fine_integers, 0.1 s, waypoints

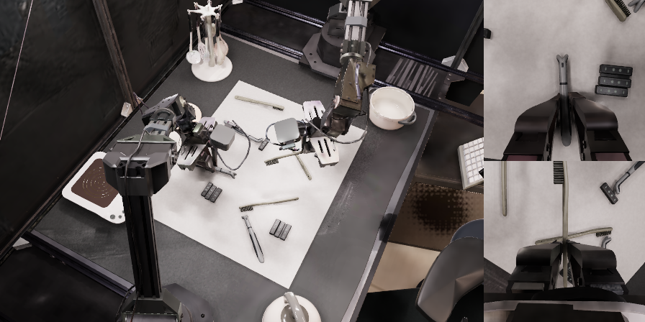R -76 -35 108, 31 -4 -95, 66 -71 25, 3. L 127 61 20, -37 -5 -93, -11 99 -2, 8. Camera -244 589 989, 27 -49 -83, -88 -48 0
-7571,-3541,10783,27377,11089,4170,271,12652,6090,1951,1412,-27602,516,835

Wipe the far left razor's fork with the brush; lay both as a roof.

-6272,-1818,10819,28781,11323,4622,0,12434,5711,4160,1638,-27828,1602,0
